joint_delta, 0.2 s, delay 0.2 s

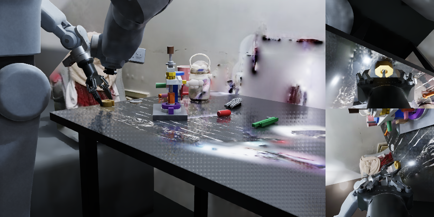R joints -37 30 -51 122 140 4 -5, 343 39 185, 46 85 -26, -26 -14 -95, 22. L joints -16 -22 97 -98 120 -15 -16, 436 239 13, 24 -43 -87, 87 49 0, 77. Camera -278 -1018 304, 61 76 -22, 78 -62 0

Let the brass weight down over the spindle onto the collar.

R500500500500500500500501 L503498500503500507501448
